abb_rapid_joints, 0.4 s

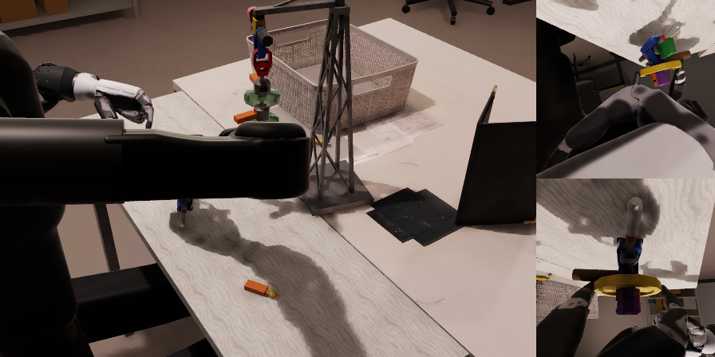R joints -78 -34 98 2 -92 -9 -47, 319 49 75, 31 65 -69, -91 41 -2, 73, tips 6 77 173, 7 165 178, -12 101 122, -23 102 121, -37 101 123. L joints 4 36 11 -34 -1 3 -44, 276 179 121, -17 -93 -33, 93 -26 25, 35, tips 29 106 163, 31 164 168, 30 111 106, 50 114 101, 65 118 97. Camera 47 -779 683, 39 72 -58, 88 -48 -1
T_ROB_R: MoveAbsJ [-78.3,-33.8,97.8,2.4,-92.4,-9.5,-47.2], vmax, fine, tool0;
T_ROB_R: g_MoveTo 72.6;
T_ROB_R: Set_thumb [6.0,76.8,173.0];
T_ROB_R: Set_index [6.9,165.3,177.7];
T_ROB_R: Set_middle [-12.3,101.2,122.2];
T_ROB_R: Set_ring [-23.1,101.7,121.4];
T_ROB_R: Set_little [-36.9,101.0,123.2];
T_ROB_L: MoveAbsJ [4.4,35.9,10.6,-34.1,-1.0,3.2,-43.9], vmax, fine, tool0;
T_ROB_L: g_MoveTo 34.8;
T_ROB_L: Set_thumb [29.2,105.9,163.3];
T_ROB_L: Set_index [30.8,163.8,168.0];
T_ROB_L: Set_middle [30.1,111.3,106.4];
T_ROB_L: Set_ring [49.6,114.1,101.2];
T_ROB_L: Set_little [65.3,117.7,96.8];

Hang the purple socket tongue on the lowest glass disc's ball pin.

T_ROB_R: MoveAbsJ [-80.4,-34.5,102.8,2.6,-92.3,-7.0,-51.8], vmax, fine, tool0;
T_ROB_R: g_MoveTo 57.9;
T_ROB_R: Set_middle [-12.3,101.2,122.0];
T_ROB_L: g_MoveTo 40.7;
T_ROB_L: Set_thumb [29.2,106.7,163.2];
T_ROB_L: Set_index [30.8,163.7,168.0];
T_ROB_L: Set_middle [30.1,111.3,106.3];
